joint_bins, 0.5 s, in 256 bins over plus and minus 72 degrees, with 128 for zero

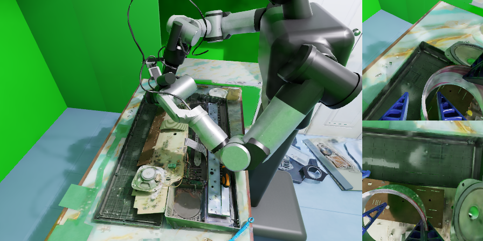R joints -76 -37 49 -97 -58 95 -32, 457 -62 160, 37 6 -93, 17 -99 0, 3. L joints -35 25 -15 -105 52 65 109, 485 -6 164, 49 -70 -53, -82 -57 0, 33. Camera 253 709 702, 11 -73 -68, -99 -16 0

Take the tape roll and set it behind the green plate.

128 128 128 128 128 128 128 0 128 128 128 129 128 128 129 0
